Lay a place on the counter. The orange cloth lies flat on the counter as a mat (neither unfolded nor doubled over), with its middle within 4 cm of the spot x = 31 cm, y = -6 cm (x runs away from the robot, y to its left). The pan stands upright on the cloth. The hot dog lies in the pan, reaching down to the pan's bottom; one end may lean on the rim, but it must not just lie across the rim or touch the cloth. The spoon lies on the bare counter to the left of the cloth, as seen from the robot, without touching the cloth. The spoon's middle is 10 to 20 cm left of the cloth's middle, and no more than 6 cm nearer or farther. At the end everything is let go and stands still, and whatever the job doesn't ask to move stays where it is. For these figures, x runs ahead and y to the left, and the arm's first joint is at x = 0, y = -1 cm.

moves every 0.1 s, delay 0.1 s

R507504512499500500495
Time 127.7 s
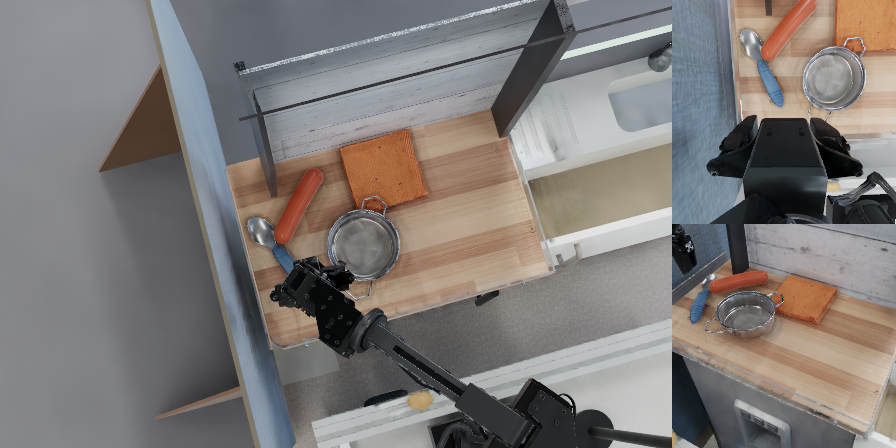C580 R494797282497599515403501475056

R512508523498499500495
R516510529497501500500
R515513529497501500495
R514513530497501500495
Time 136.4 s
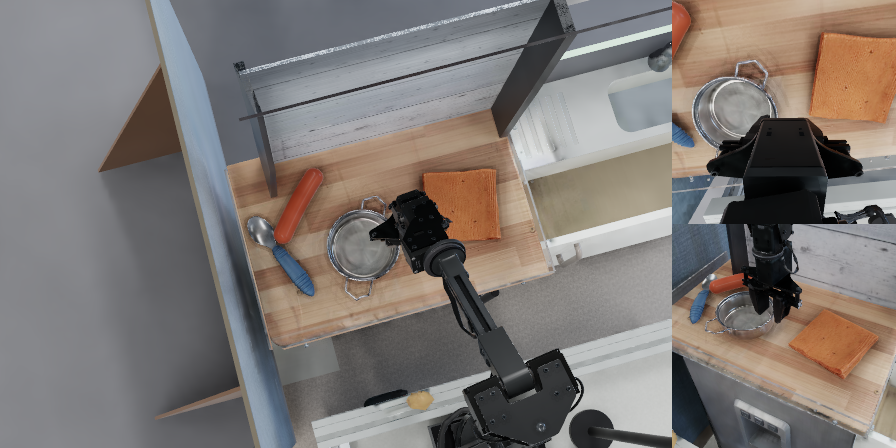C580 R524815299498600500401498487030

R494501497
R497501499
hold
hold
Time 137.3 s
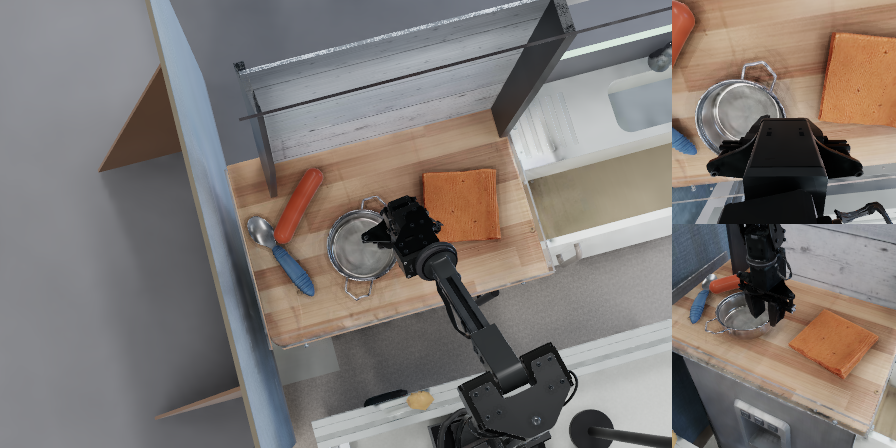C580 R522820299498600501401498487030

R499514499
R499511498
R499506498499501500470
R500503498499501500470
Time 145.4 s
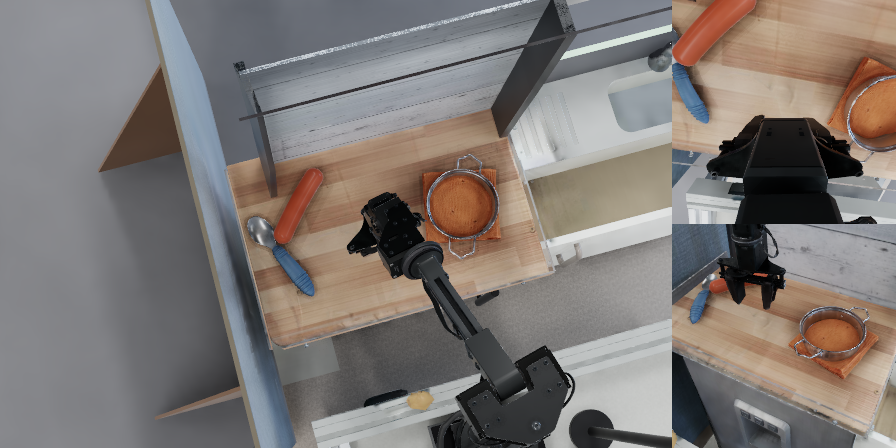C580 R513813297498600499411498455045

R465504487500491500500
R466505487500492500500
R467504487501493500500
R478503492501495500500
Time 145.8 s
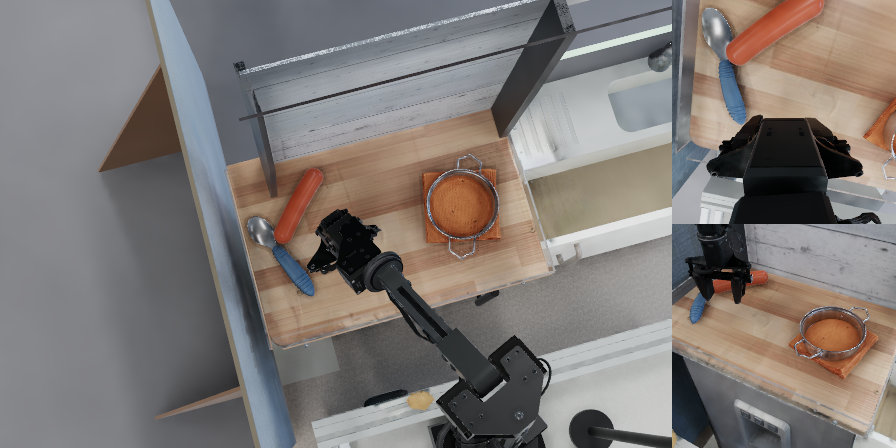C580 R501815293498600499416498446045

R482502494500496500500
R483502494500496501500
R483503493500497500500
R485502493500497500500
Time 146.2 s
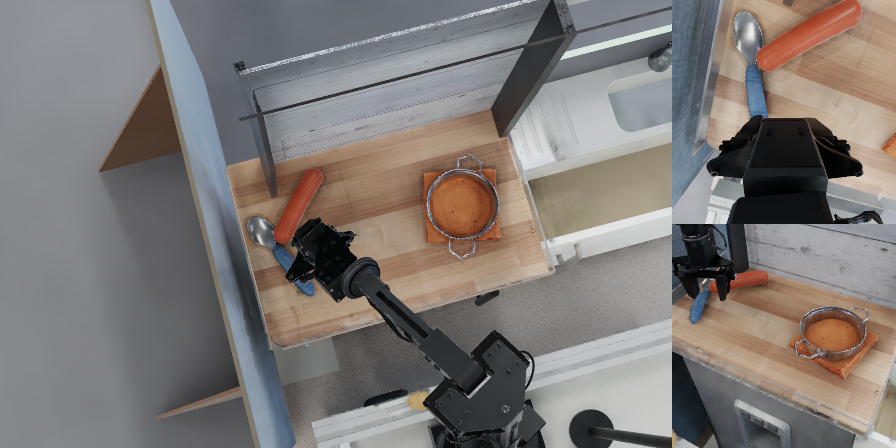C580 R495816291498600499419498442045

R487502495
R489501496500498500500
R490501496
R490501496501498500500
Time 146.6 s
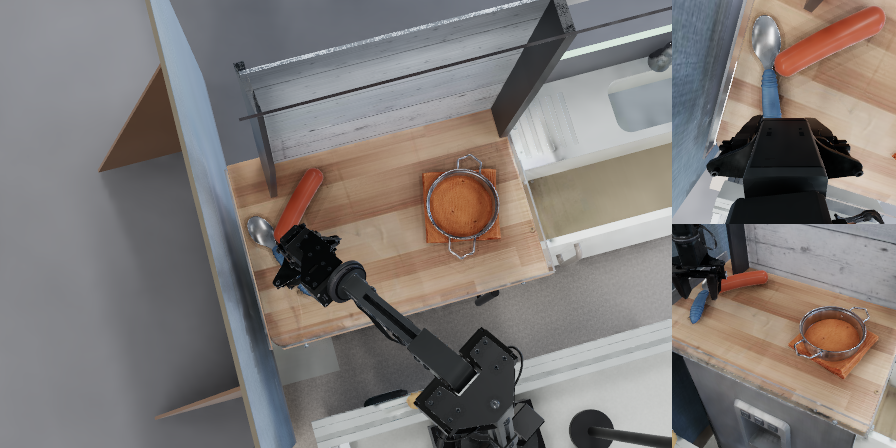C580 R491817290498600499420498440045

R490501496
R492500497
R495499498
R497499499
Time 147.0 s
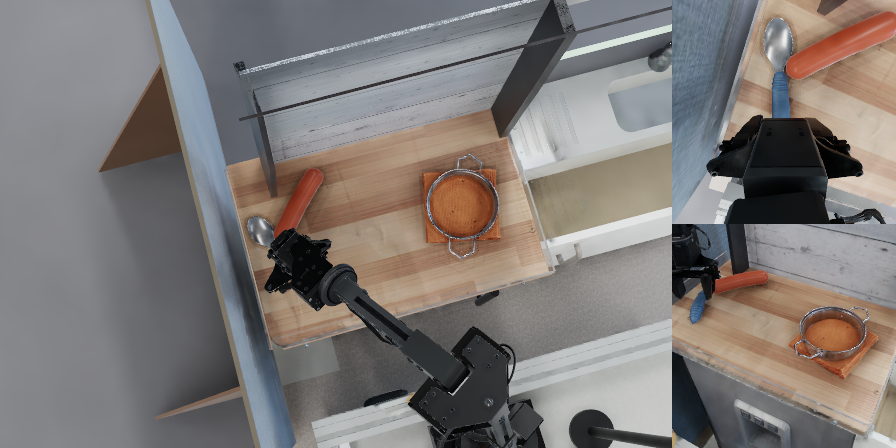C580 R489817289499600499421498439045

R497499499
R497499499
R497499499
R498499499
R498499499
R498499500
R498499499
R497499499
R498499499
R498499499
R498499500
R498509498
R499520495
R500524495
R500522495
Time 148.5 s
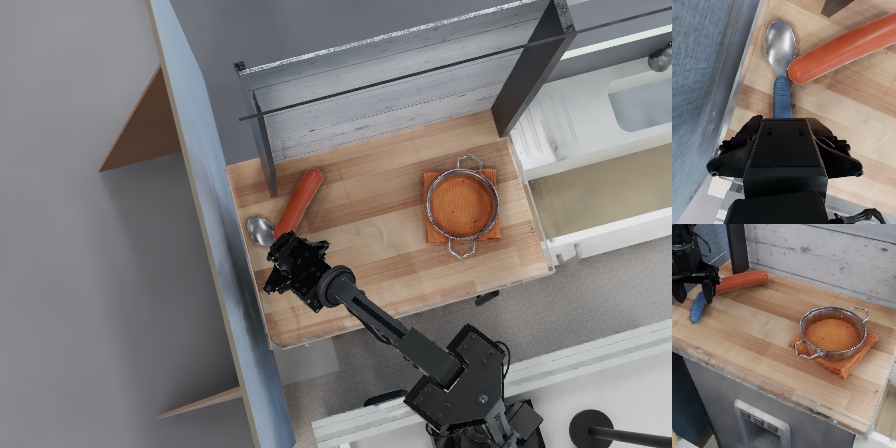C580 R489823288498600500421498438045

R499515497
R499510497
R499505498499500500464
R499503498500500500464
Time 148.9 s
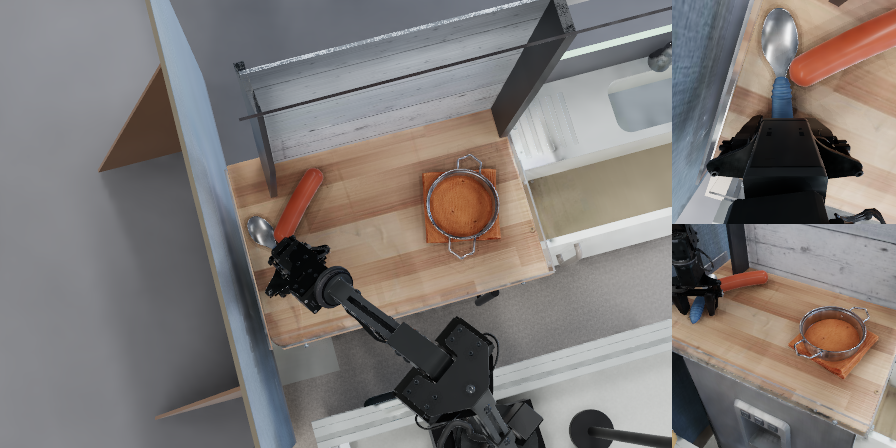C580 R488826288498600500421498438032

R499503498500500500477
R500503498499500500487
R500503498499500500487
R500503498500500499487
R500493498
R500483498
R500472498
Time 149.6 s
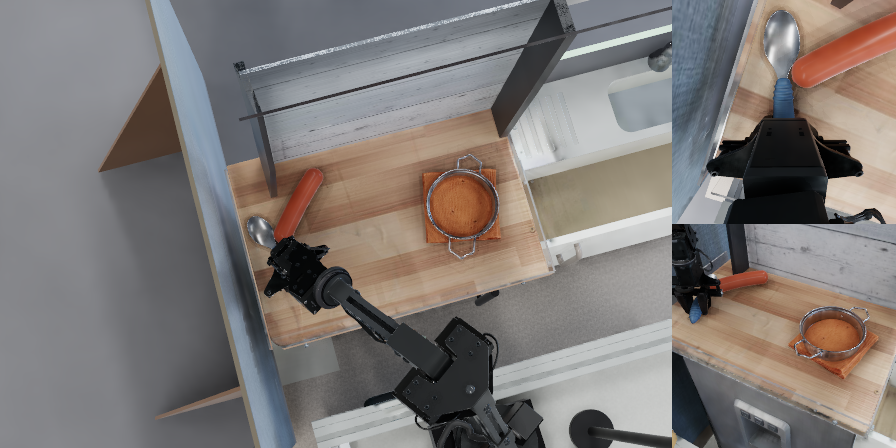C580 R489826288499600499421499438023

R498464499
R496473501
R497487500
R499496499
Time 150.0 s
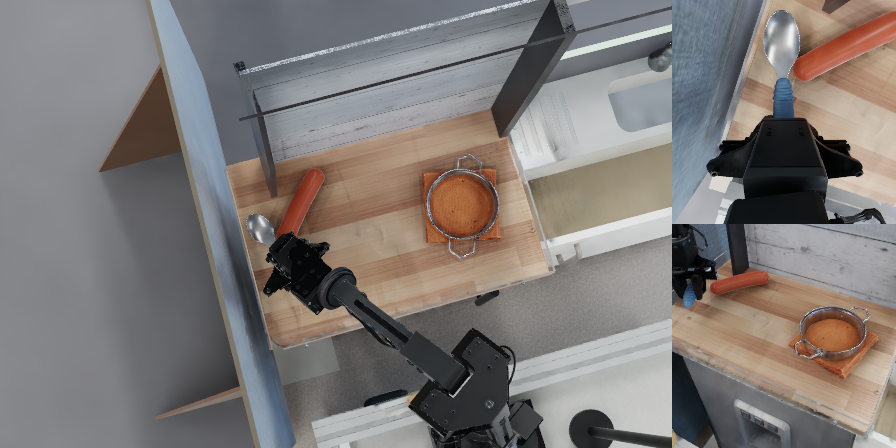C580 R489817288498600499421498438023

R499497499
R499497499
R499497499
R499497499
R499497499
R499497499
R499498499
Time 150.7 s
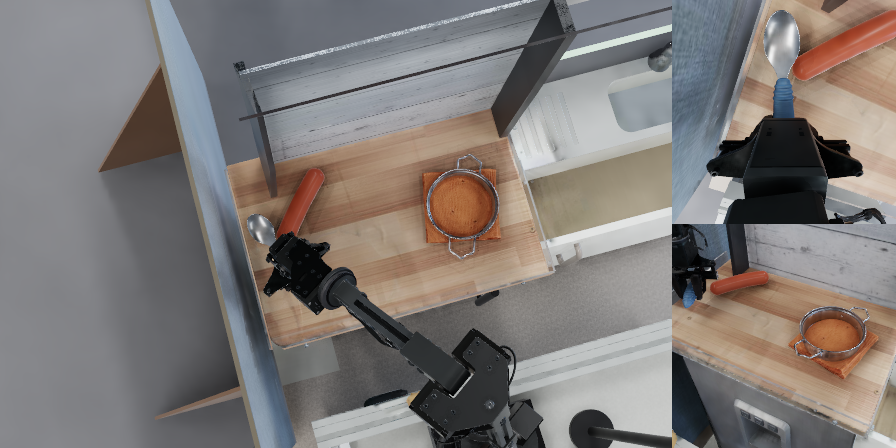C580 R489817288499600499421498438023

R499498500
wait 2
R513495504500506501490
R526491509500513501490
R525491509500513500490
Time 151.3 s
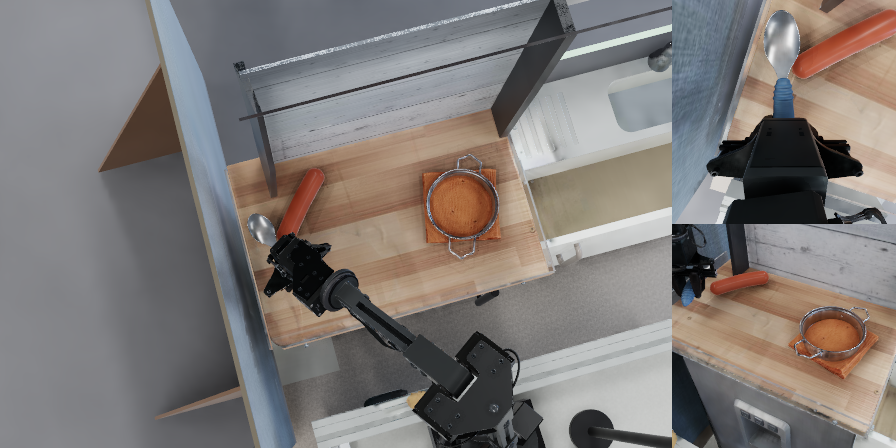C580 R492814288498600500418498443022

R530500512500514500490
R533507511500515500490
R530507511500514500490
R525511510500513500490
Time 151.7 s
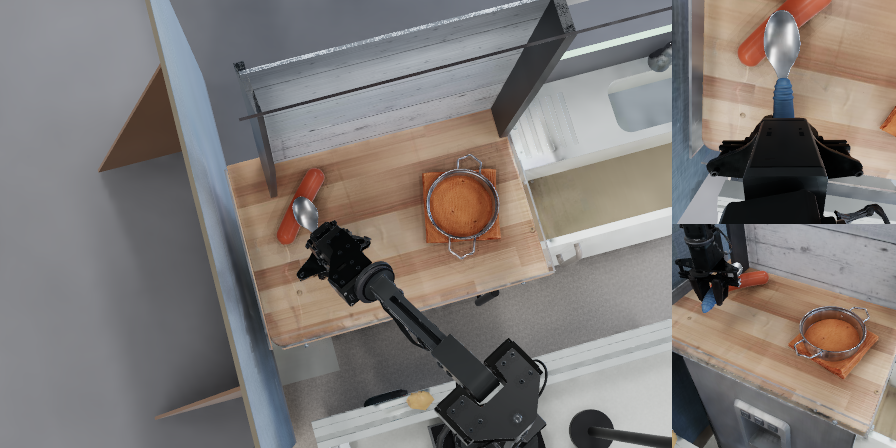C580 R504815292499600499409498459022

R521514508500512500490
R520515507499511500490
R517513506500509500490
R512510504500506500490
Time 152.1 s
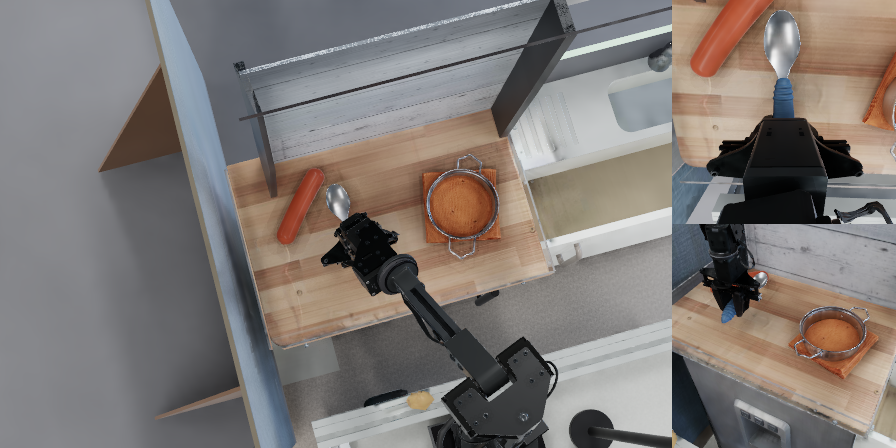C580 R510819294498600501404498472022

R506511501499503500490
R503512501
R503513500
R503512499
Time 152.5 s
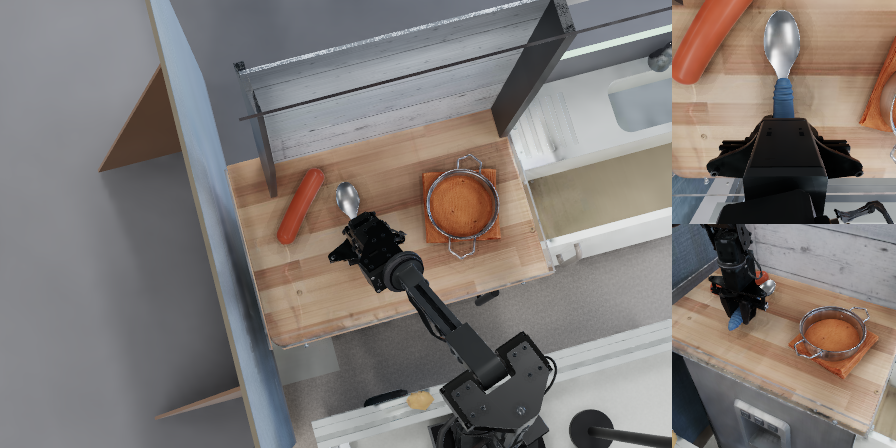C580 R511822295498600501404498473022

R503509500
R503509500
R502510500
R502508500
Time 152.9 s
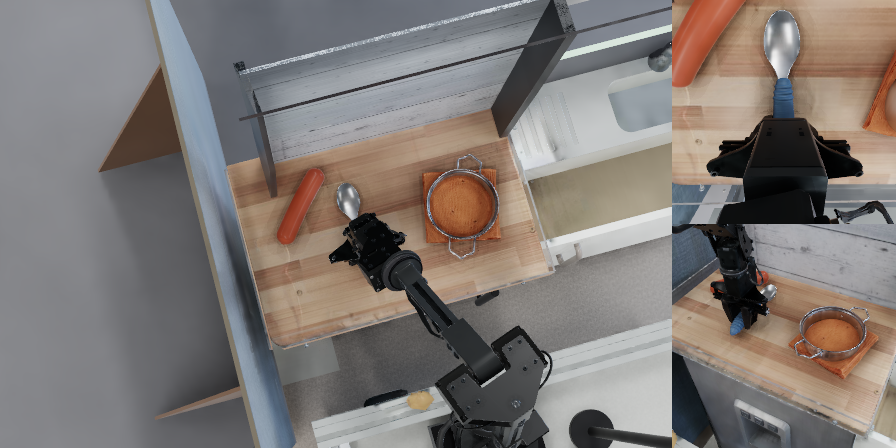C580 R512825295498600501404498474022

R502506499499501500518
R502503500500501500518
R502503500500500500514
R502503500
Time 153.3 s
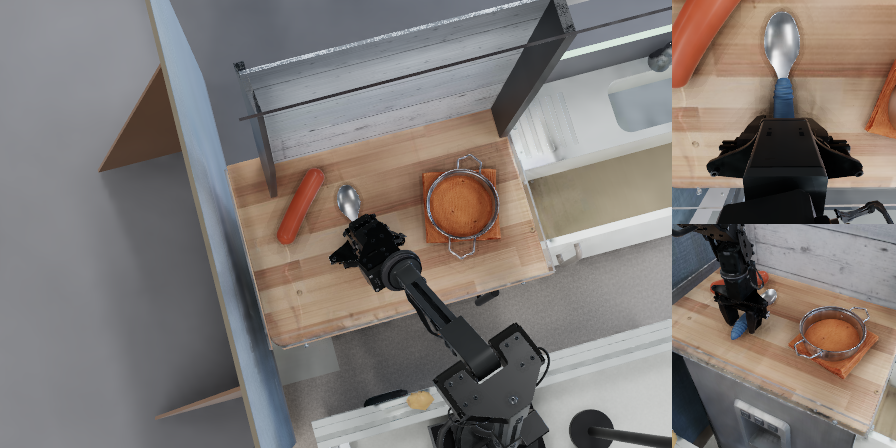C580 R512825295498600501404499474039

R502503500
R502502500
R502503500
R502503500
R502503500
R502502500
R502502500
R501503500
R501503500
R501502500
R501502500
R501502500
R501502500
R501502500
R501502500
R502502500
hold
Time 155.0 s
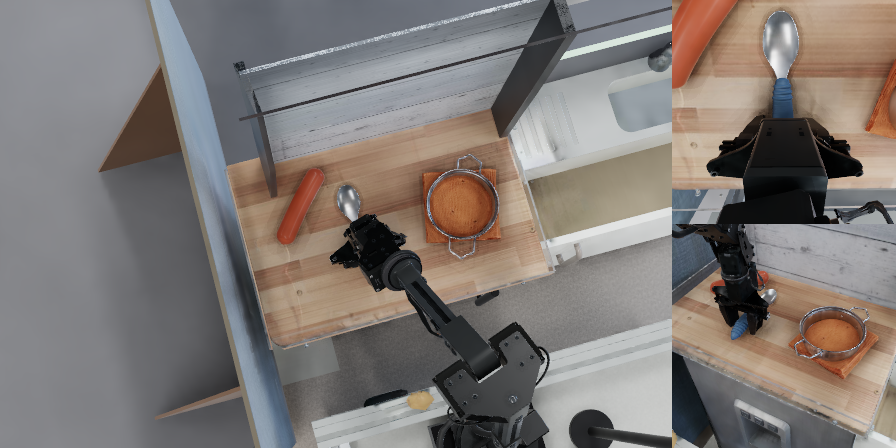C580 R512826295498600501403499474039

hold
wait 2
R500485500
R500470500
R491471504501507503500
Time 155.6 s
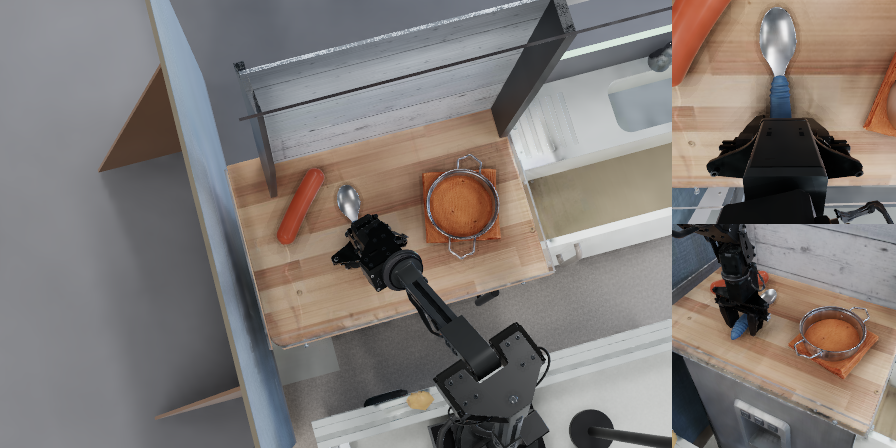C580 R513823294500600498403499474039

R482478511504514506500
R479486511502516506500
R478488510502515506500
R477490510501515506500
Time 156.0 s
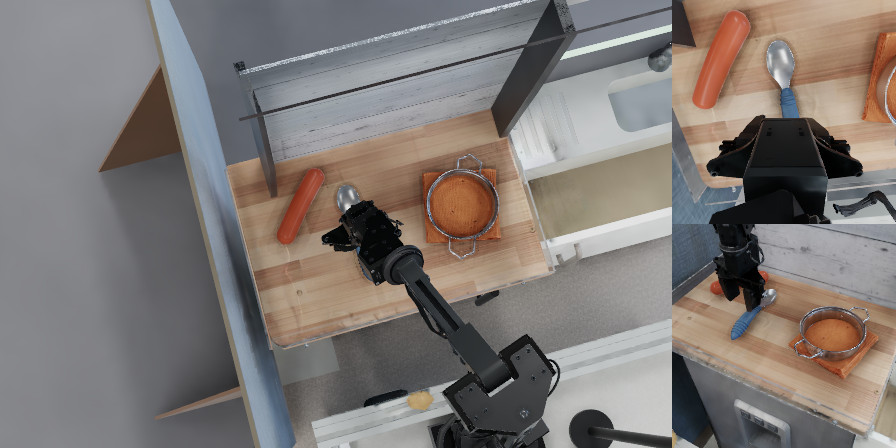C580 R507815300492599506400492497039

R476493508501515506500
R476495508500515506506
R475496509500514506506
R484498506500508504500
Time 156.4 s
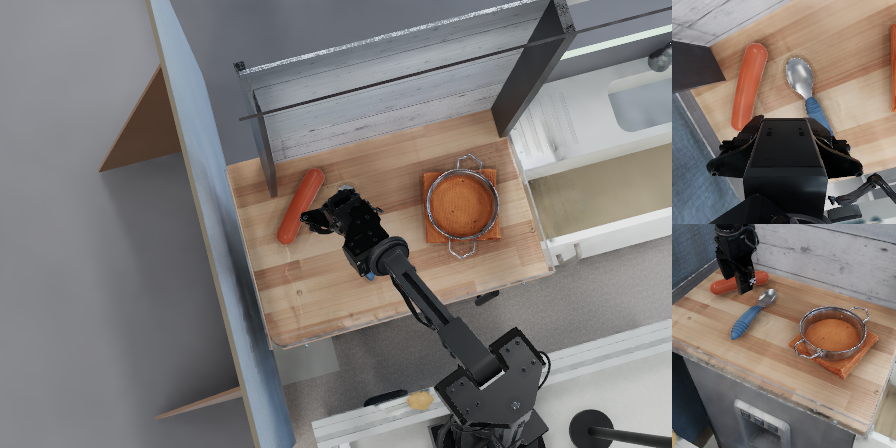C580 R499813304485599509403484520045

R485500504500507504500
R484499505500509505500
R483499506500509505500
R488500502500505502500
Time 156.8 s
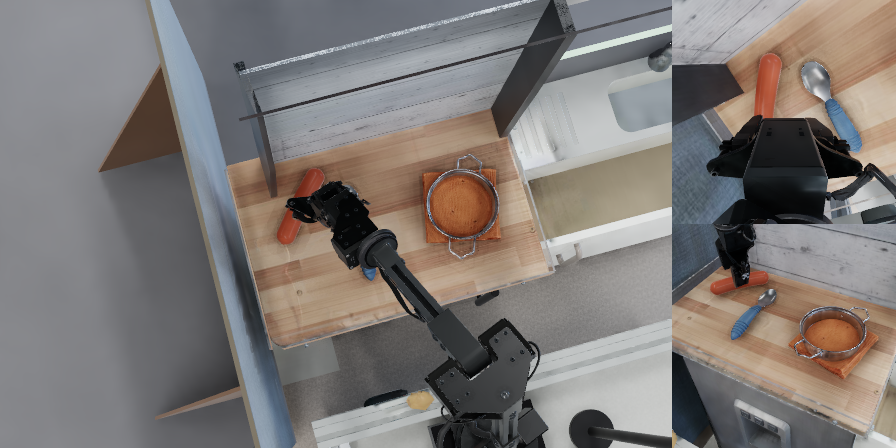C580 R495813306481598511408479532045

R490500502500503502500
R490500502500504503500
R490501503500505503500
R490501502500504502500
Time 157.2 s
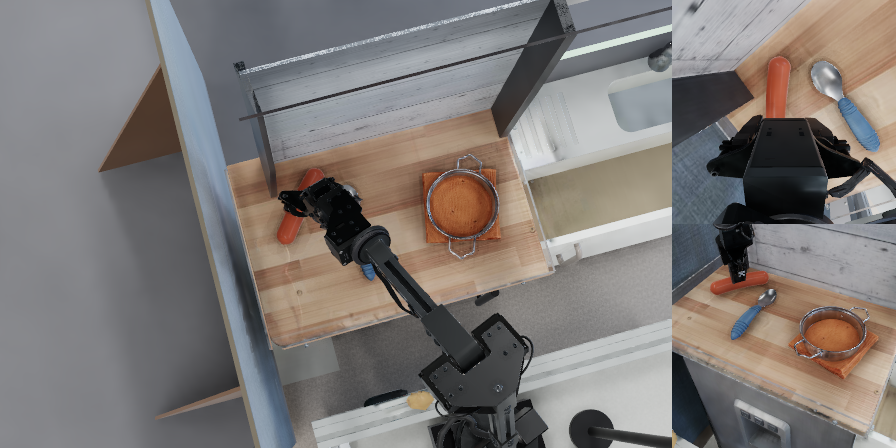C580 R492814308479597512411476538045

R489500502500504503500
R489500502500504503500
R492500501500503502500
R494499500
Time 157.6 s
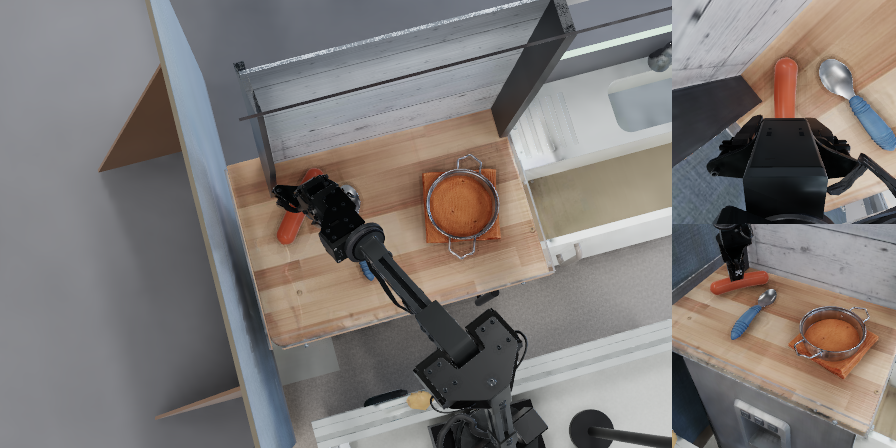C580 R490815309477597513414474543045

R496499499
R496498498
R496498498
R496499498
R496499499
R496498499
R497499499
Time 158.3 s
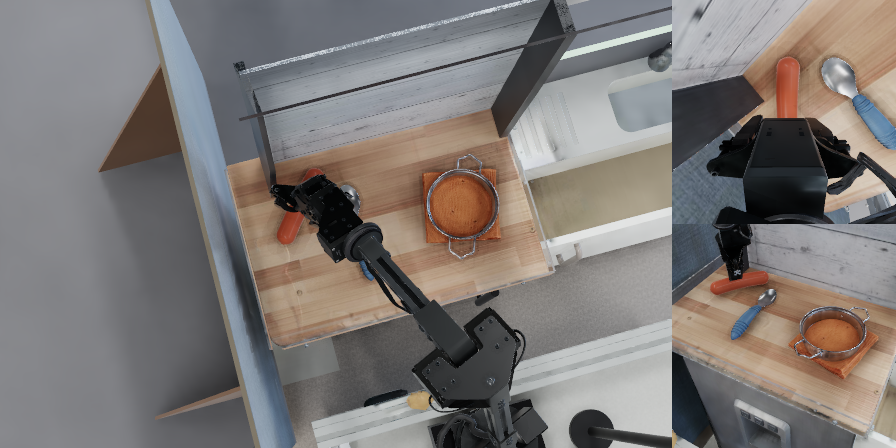C580 R489814309477596513414473543045

R498499499
R498499499
R498499499
R498499499
R498499499
R498499499
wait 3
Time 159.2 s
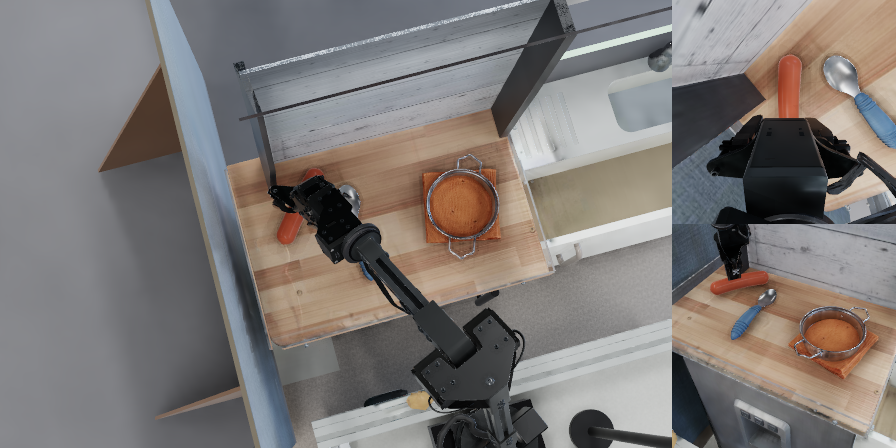C580 R489814309477596513414473543045

hold
R500512498
R501524497
R502528495
R503527495
R501520497
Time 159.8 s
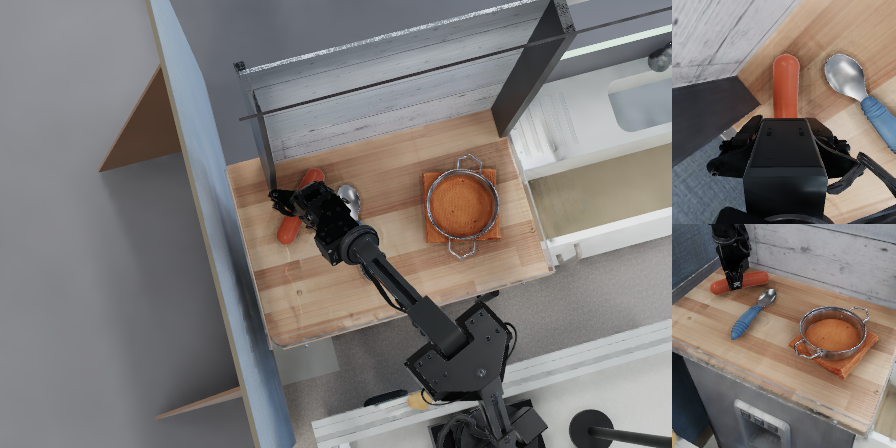C580 R488822309475596515415471544045

R501514497
R501508498499499499467
R501504498500499499467
R502503498499499499479
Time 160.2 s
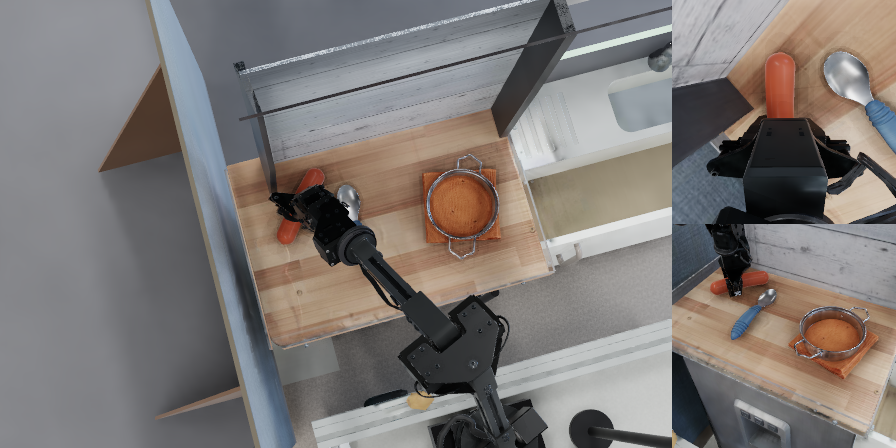C580 R488825308476596514415472545026

R502503498499499499487
R501502498500499499487
R501502498500499499487
R502492498
R501482498
R501470498
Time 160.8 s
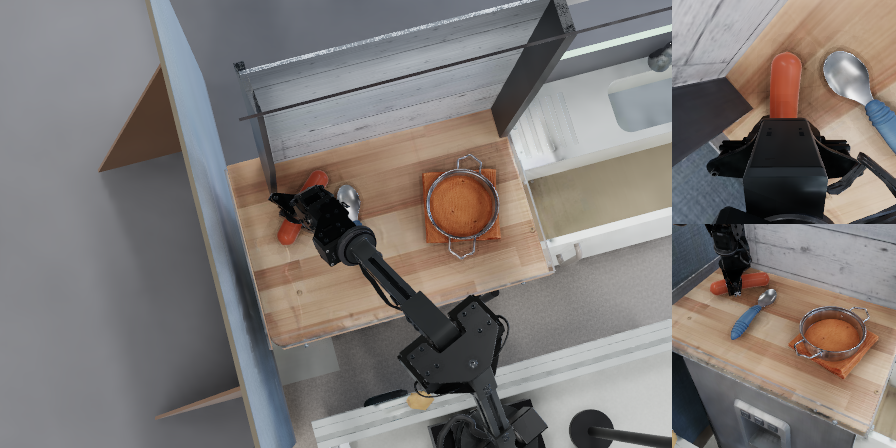C580 R489824307477596513415473545026

R500460500
R500472501
R500488501
R501498500
